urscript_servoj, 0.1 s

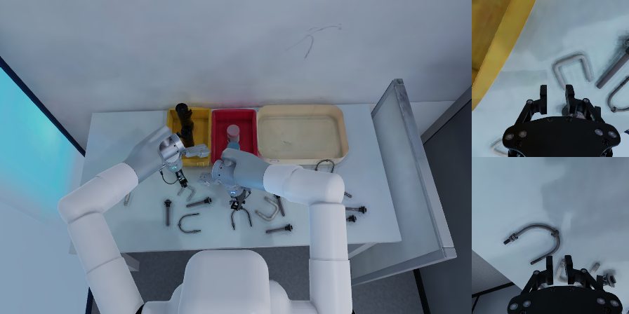R joints 103 0 -127 -76 103 68 9, 395 -27 62, -7 -16 -98, 93 -36 0, 15. L joints -100 29 121 -73 -67 62 -37, 483 200 61, -3 -1 -100, -80 -60 3, 23. Camera 10 -15 1262, 43 1 -90, 1 -100 0
servoj([1.8052, -0.0020, -2.2144, -1.3224, 1.8048, 1.1824, 0.1560]) # right
rq_move(199) # right
servoj([-1.7491, 0.5089, 2.1163, -1.2674, -1.1758, 1.0757, -0.6473]) # left
rq_move(170) # left

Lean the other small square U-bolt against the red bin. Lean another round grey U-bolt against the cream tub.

servoj([1.8392, -0.0335, -2.2691, -1.3195, 1.8370, 1.1436, 0.1765]) # right
rq_move(198) # right
servoj([-1.8030, 0.4145, 2.2220, -1.2486, -1.2623, 1.1002, -0.6250]) # left
rq_move(166) # left
